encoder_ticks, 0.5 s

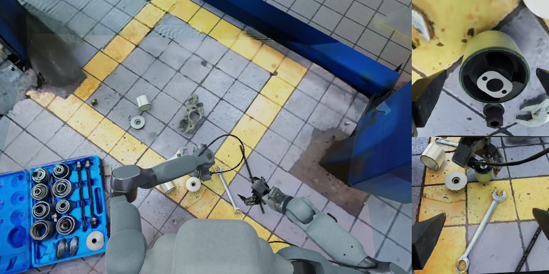R joints -85 24 5 118 32 -17 -14, 310 -147 243, 41 58 -70, 82 -57 0, 91. L joints 15 -74 64 -64 50 -9 58, 446 46 37, 14 4 -99, -26 97 0, 91. Camera 67 28 1577, 33 0 -94, 3 -100 1
1085,2320,2108,3396,2414,1859,1887,91,2217,1208,2771,1315,2619,1945,2713,91

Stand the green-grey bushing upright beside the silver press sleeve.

1085,2319,2108,3396,2414,1859,1887,92,2220,1203,2772,1329,2618,1939,2708,39
